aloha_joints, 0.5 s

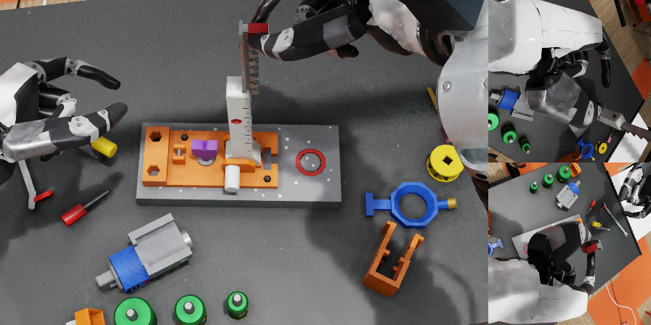R joints -67 -26 11 5 -24 70 64, 407 -14 288, 0 86 -52, 95 -16 -27, 11, tips 10 90 181, 0 117 180, -11 82 116, -28 85 117, -46 87 119. L joints -40 34 13 5 -4 52 -51, 391 105 241, 12 -98 -18, -93 -18 33, 25, tips 6 -82 183, -4 -125 180, -16 -83 118, -33 -83 117, -51 -87 118. Camera 94 36 769, 39 -5 -92, -14 -99 0
[-0.703, 0.594, 0.221, 0.079, -0.073, 0.904, -0.896, 0.25, 0.006, -0.082, 0.183, -0.004, -0.125, 0.180, -0.016, -0.083, 0.118, -0.033, -0.083, 0.117, -0.051, -0.087, 0.118, -1.177, -0.455, 0.195, 0.080, -0.426, 1.221, 1.111, 0.11, 0.010, 0.090, 0.181, 0.000, 0.117, 0.180, -0.011, 0.082, 0.116, -0.028, 0.085, 0.117, -0.046, 0.087, 0.119]

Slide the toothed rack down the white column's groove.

[-0.703, 0.594, 0.221, 0.079, -0.073, 0.904, -0.896, 0.31, 0.006, -0.083, 0.183, -0.004, -0.124, 0.180, -0.016, -0.083, 0.118, -0.033, -0.083, 0.117, -0.051, -0.087, 0.118, -0.971, -0.365, 0.138, 0.072, -0.422, 1.038, 0.971, 0.00, 0.010, 0.090, 0.181, 0.000, 0.117, 0.180, -0.011, 0.082, 0.116, -0.028, 0.085, 0.117, -0.046, 0.087, 0.119]
